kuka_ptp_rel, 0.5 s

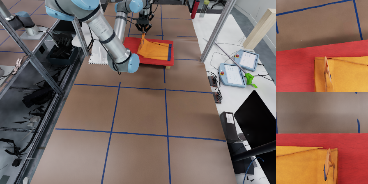R joints 33 -37 113 -128 113 159, 382 -55 296, -2 -1 -100, -100 8 2, 11. L joints -38 -138 -116 -56 -117 -142, 405 104 299, -1 0 -100, 98 -18 -1, 11. Camera 400 -1130 979, -3 57 -82, 100 6 0

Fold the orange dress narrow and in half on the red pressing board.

R: PTP_REL {A1 8.38, A2 3.63, A3 -24.40, A4 10.28, A5 12.72, A6 -11.66}
R: GRIP(0.2)
L: PTP_REL {A1 -5.86, A2 -9.32, A3 29.73, A4 -8.22, A5 -9.73, A6 10.78}
L: GRIP(0.2)
